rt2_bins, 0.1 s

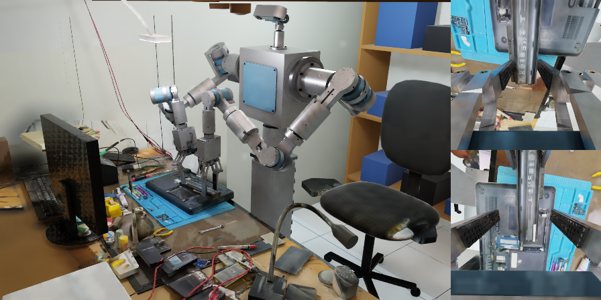R 352 -66 97, -5 26 -96, 98 17 -1, 92. L 341 32 89, 0 1 -100, -98 -18 0, 46. Camera 1094 1239 773, -53 -78 -34, -83 56 0

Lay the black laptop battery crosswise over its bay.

0 130 131 123 128 128 127 3 128 128 128 128 128 128 255
